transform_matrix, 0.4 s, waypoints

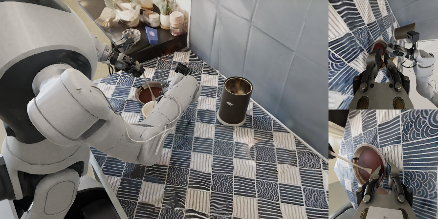R 454 110 38, 16 66 -74, 63 -64 -44, 10. L 397 245 108, 71 -55 -45, 10 -55 83, 3. Camera -67 -713 938, 36 61 -71, 86 -52 0
right matrix: 0.762 0.627 0.162 0.454 0.391 -0.645 0.657 0.110 0.516 -0.438 -0.736 0.038; gripper: 0.010
left matrix: 0.699 0.096 0.709 0.397 0.629 -0.554 -0.545 0.245 0.341 0.827 -0.447 0.108; gripper: 0.003

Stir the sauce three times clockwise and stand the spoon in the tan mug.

right matrix: 0.762 0.627 0.161 0.454 0.392 -0.645 0.657 0.110 0.515 -0.438 -0.737 0.038; gripper: 0.000
left matrix: 0.679 0.216 0.701 0.368 0.627 -0.667 -0.402 0.264 0.381 0.713 -0.589 0.126; gripper: 0.000
